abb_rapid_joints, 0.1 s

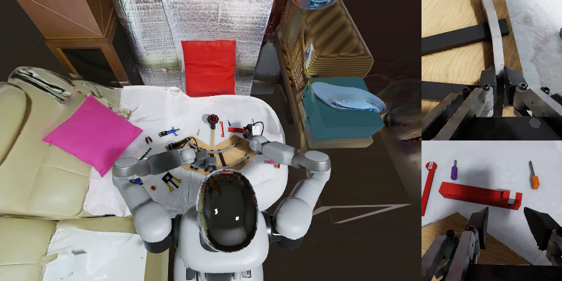R joints 2 51 -72 71 101 -6 29, 675 -231 96, 68 3 -73, 5 -100 1, 47. L joints 0 -56 74 -81 -39 15 28, 427 -3 58, 1 -57 -82, -100 -3 1, 13. Camera -80 34 1396, 47 -1 -88, -2 -100 -1
T_ROB_R: MoveAbsJ [1.6,51.4,-72.1,70.7,100.7,-6.5,28.9], vmax, fine, tool0;
T_ROB_R: g_MoveTo 46.7;
T_ROB_L: MoveAbsJ [0.5,-55.8,73.8,-81.5,-39.3,14.8,28.1], vmax, fine, tool0;
T_ROB_L: g_MoveTo 12.6;

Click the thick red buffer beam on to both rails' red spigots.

T_ROB_R: MoveAbsJ [0.7,52.5,-71.0,69.0,101.7,-5.4,30.1], vmax, fine, tool0;
T_ROB_R: g_MoveTo 47.9;
T_ROB_L: g_MoveTo 0.0;
